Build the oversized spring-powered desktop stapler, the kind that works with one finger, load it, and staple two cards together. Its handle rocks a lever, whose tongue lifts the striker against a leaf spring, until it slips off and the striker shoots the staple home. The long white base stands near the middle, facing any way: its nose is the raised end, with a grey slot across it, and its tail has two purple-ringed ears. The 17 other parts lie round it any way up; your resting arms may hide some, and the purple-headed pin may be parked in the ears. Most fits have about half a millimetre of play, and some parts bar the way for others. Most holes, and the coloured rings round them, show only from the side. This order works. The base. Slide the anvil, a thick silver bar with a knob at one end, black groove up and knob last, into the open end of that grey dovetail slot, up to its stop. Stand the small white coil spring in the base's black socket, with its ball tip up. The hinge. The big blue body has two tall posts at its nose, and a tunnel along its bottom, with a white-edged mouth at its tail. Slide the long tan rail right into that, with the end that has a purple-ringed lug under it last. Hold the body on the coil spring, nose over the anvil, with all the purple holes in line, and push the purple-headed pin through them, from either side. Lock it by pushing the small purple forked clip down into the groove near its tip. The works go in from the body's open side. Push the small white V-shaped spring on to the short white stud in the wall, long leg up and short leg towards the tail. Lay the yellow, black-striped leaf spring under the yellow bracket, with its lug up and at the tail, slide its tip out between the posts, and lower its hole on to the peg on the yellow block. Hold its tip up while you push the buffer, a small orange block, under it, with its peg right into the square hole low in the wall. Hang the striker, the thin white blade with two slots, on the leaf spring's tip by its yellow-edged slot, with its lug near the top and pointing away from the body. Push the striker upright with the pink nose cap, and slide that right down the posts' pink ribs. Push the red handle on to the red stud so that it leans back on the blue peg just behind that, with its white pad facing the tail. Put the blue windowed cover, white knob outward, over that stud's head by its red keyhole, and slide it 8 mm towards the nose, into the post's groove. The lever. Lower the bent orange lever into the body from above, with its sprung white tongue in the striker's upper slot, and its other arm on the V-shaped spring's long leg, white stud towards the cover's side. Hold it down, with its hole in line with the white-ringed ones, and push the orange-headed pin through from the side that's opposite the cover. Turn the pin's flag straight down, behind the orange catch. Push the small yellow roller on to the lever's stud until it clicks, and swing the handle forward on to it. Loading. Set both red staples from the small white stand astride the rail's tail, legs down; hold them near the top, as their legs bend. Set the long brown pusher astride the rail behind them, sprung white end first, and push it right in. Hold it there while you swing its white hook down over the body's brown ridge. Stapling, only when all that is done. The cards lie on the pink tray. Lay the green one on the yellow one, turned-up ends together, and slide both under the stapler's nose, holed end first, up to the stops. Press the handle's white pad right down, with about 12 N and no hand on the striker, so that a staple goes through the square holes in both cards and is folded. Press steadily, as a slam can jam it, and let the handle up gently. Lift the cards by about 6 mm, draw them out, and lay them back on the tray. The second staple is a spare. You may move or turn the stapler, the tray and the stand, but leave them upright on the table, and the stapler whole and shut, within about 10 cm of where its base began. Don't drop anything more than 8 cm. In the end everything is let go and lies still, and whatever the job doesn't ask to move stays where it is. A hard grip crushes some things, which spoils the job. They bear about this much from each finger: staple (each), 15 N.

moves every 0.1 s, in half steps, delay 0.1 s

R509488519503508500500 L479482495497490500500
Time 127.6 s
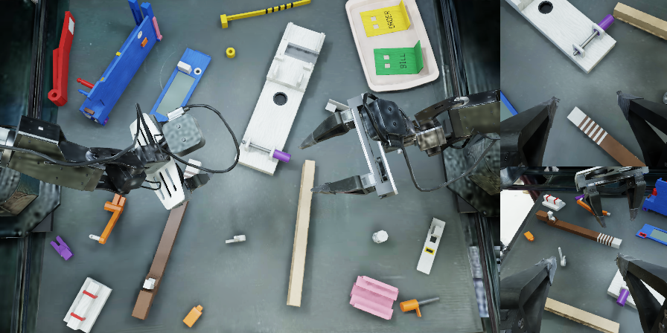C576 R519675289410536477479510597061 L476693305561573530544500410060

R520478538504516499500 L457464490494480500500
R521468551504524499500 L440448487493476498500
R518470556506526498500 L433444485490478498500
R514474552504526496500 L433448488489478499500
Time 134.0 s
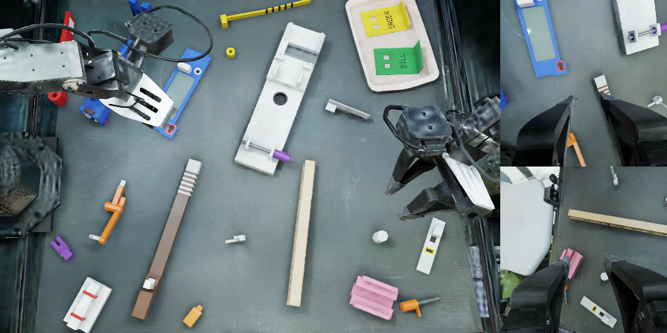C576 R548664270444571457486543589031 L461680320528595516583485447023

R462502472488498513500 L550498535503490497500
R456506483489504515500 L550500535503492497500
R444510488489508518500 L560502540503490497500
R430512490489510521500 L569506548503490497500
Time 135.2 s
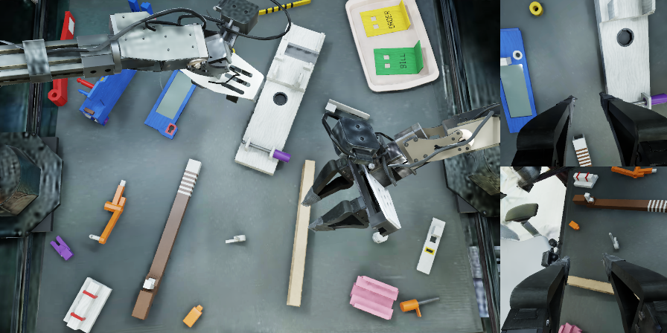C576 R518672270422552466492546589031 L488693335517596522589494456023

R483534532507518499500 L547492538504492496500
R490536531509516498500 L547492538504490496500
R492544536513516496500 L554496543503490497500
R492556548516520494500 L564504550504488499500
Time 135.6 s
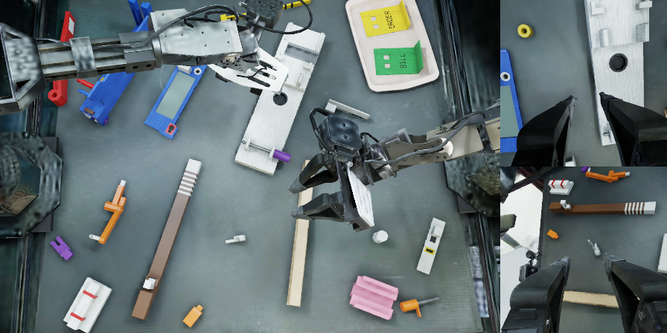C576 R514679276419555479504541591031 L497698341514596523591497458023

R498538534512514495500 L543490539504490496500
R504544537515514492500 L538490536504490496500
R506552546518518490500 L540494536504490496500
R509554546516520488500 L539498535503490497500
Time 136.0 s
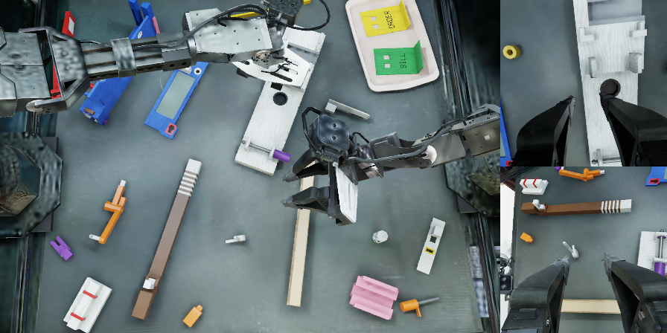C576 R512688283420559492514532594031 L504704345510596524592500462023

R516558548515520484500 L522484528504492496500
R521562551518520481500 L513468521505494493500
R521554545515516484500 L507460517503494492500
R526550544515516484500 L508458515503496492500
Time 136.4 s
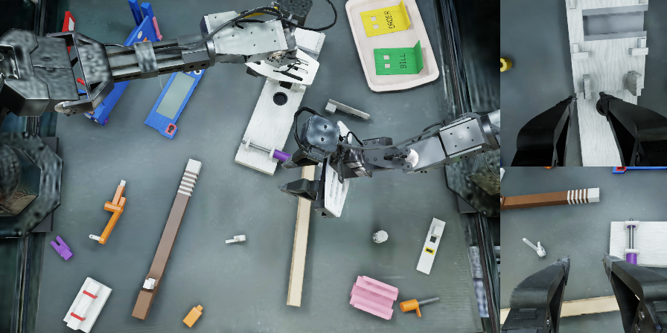C576 R513698292426567507528521594031 L506707347508596525593502463023

R527548540515514484500 L506458513502496490500
R529546539515512484500 L506460513502496490500
R524536530511508488500 L505462512503496492500
R520528522509506489500 L505462506502498493500
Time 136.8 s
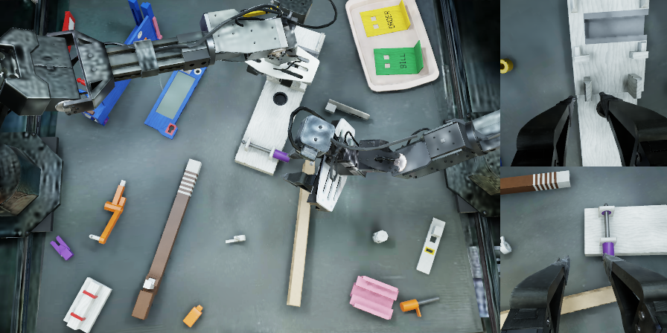C576 R516706298433572518536511593031 L506706348508596526594501465023

R517524522508504491500 L505468503502498493500
R516520521506504492500 L503482500
R513514518506502495500 L500492500
R512512516504502496500
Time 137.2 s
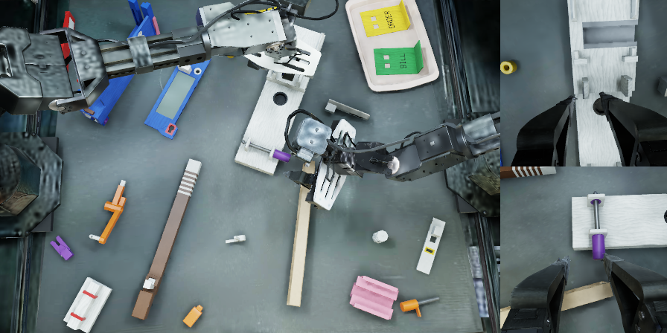C576 R518710300437575522538505592031 L507702349511596527594499465023

R509510516504502496500
R510510518504504496500
R509510519504504496500
R506502516 L499504501
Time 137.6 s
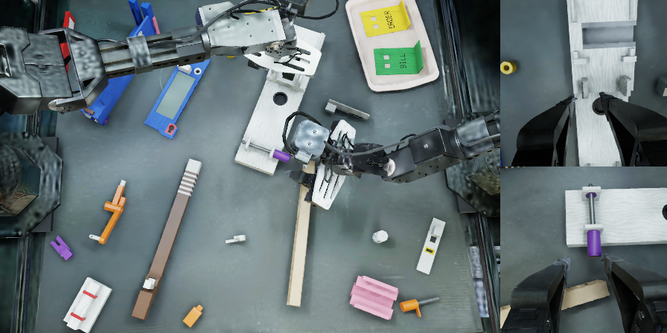C576 R519713301440576524539502592031 L507702349511596527594499465023

R505496512
R504492510 L499504499
R504492510 L499504499
R504490510 L499504499
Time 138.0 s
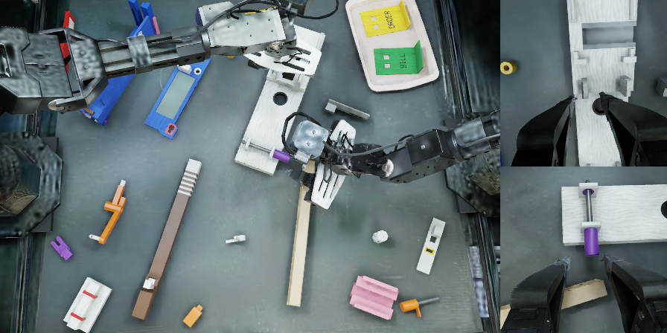C576 R519714302440576525540501592031 L507702349511596527594498466023

R502490509
R504492507
R504494504
R504496504
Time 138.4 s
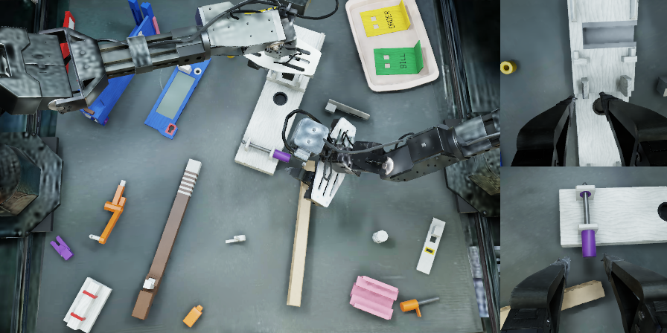C576 R519713303440576525540501591031 L507702349511596526594499466023

hold
hold
hold
hold
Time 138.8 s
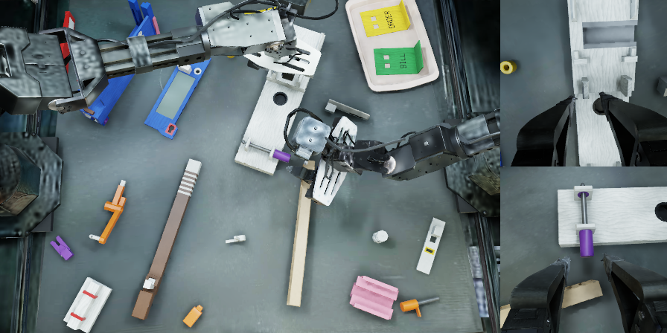C576 R519713303440576525540501592031 L507702349511596526594499466023

hold
R491508502 L501510504
R484512506 L501516507
R480516507 L501520510
R477514507 L498526510
R483510502 L497524508
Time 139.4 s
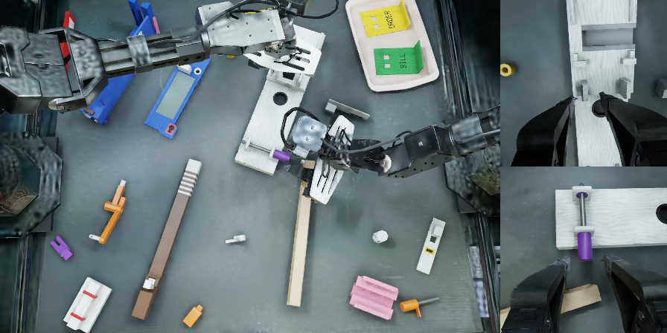C576 R518715304440576525540501592031 L507703350513596527594497466023

R482508500 L498526507
R483512502 L498530504
R481512503 L498536504
R481514503 L498538504
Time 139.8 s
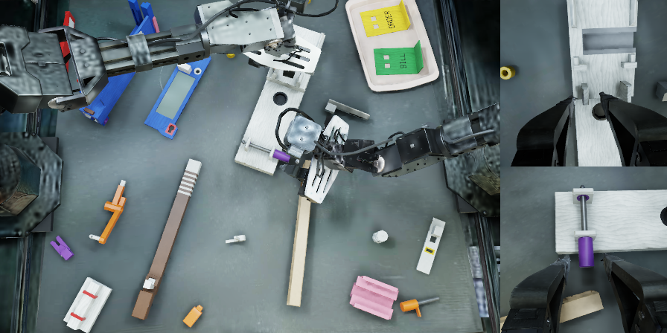C576 R516717305440576525540501592031 L508703350513595527594497466023

R484508501 L497534503
R489504499 L498528504
R490500498 L496526504
R492500500 L497524503
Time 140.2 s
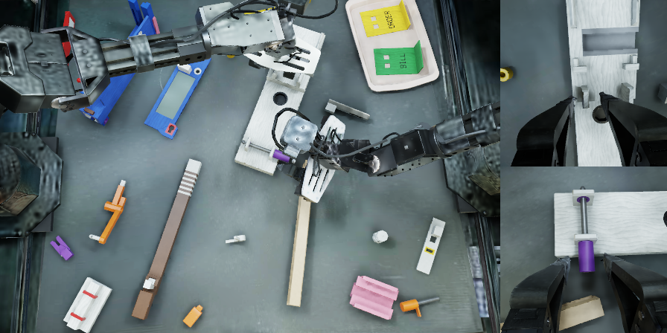C576 R515718305440576525539500592031 L508705350513595527594497466023

R492502500 L497524503
R492502500 L497524503
R493500498 L497520503
L499510501
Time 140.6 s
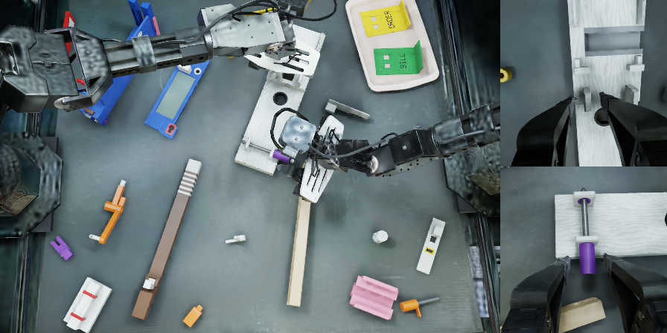C576 R514718305440576525540501592031 L507707351511596526594498466023

hold
hold
hold
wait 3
R501500499500500503469 L501498499500500500477
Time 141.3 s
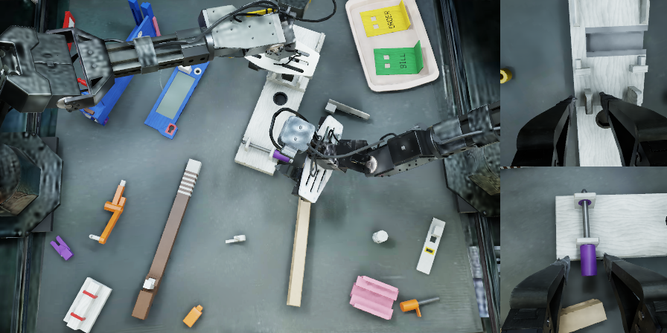C576 R514718305440576525540501592031 L507708351511596526594499466023

R499500499500500503469 L501498499501500499477
R501502499500498500482 L501498499501500499490
R504502499501498499486 L500500500500500500493
R503502497501498499486 L501500499500500500493
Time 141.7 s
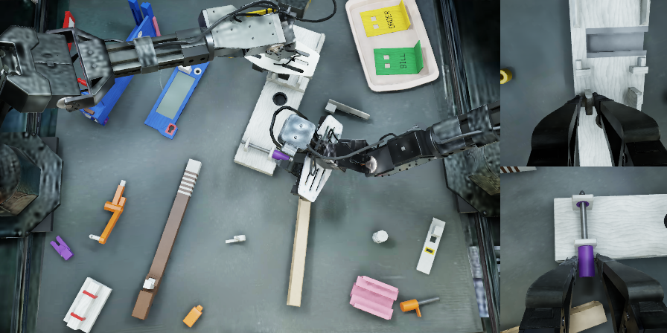C576 R514717305439575526541502591015 L507708351511596526594499466007

R503502497500498500486 L501498499501500499493
hold
hold
hold
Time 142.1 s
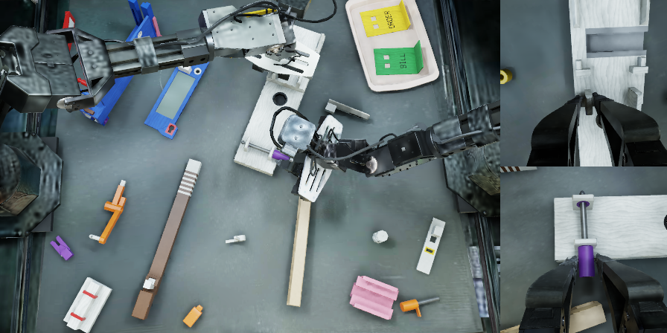C576 R514717306439575526540501592015 L507708351511596527594499465007

hold
hold
R516500494
R529498488
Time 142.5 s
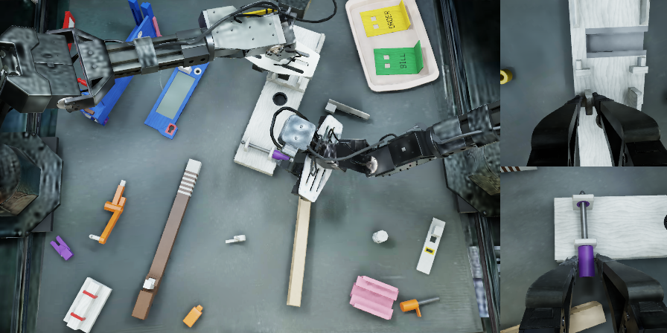C576 R514717305439575526540501592015 L507708351511596527594499465007

R537498481
R538500482
R541500483
R541498483
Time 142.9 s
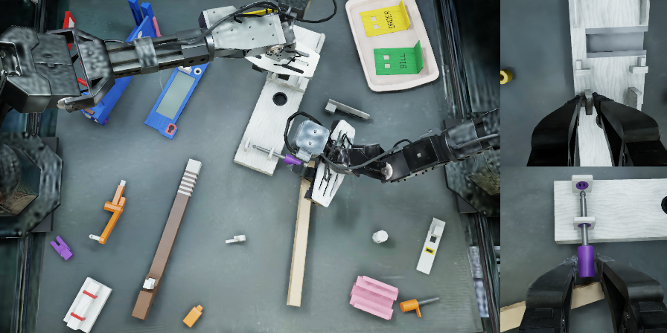C576 R521718303439575525540502592015 L507708351511596527594499465007

R536498484
R531498486
R525498489
R515498492
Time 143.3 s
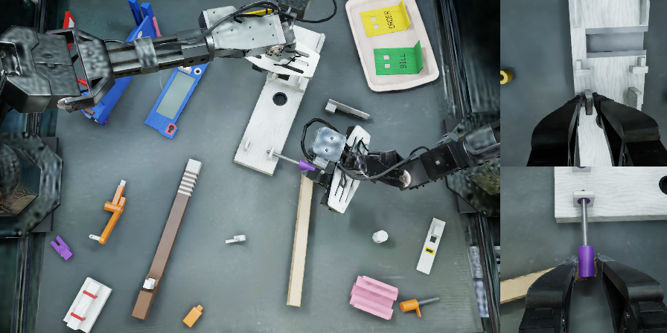C576 R527718300439575525540501592015 L507708351511596527594499465007

R513498494
R510496494
R513498494
R514498495
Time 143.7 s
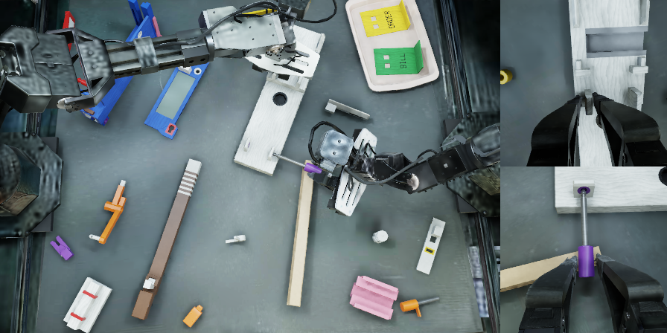C576 R529718299439576525540501592015 L507708351511596527594499465007

R516498494
R509496495
R501496499
R499494501
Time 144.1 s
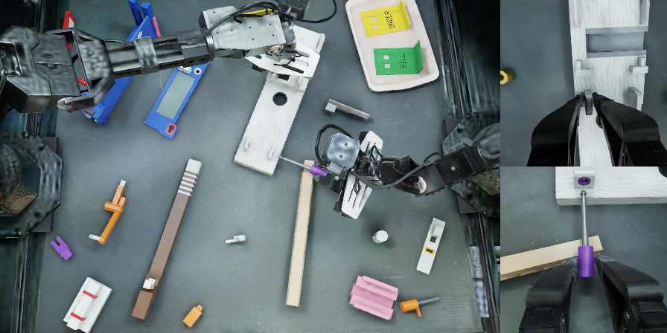C576 R531718298440576525540502592015 L507708351511596527594499465007

R499496501
R497496503
R496496501
R496494501
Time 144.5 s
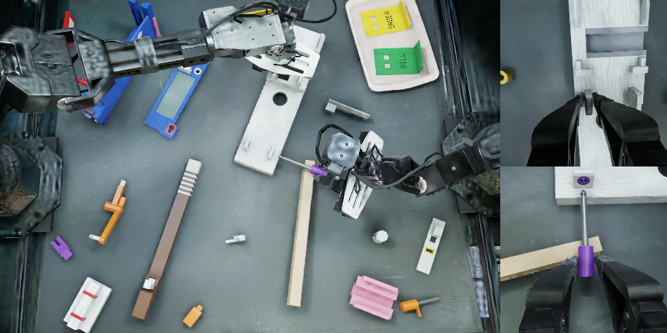C576 R531718298440576525540502592015 L507708351511596527594499465007

R497496503
hold
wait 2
R503484500
R507468499
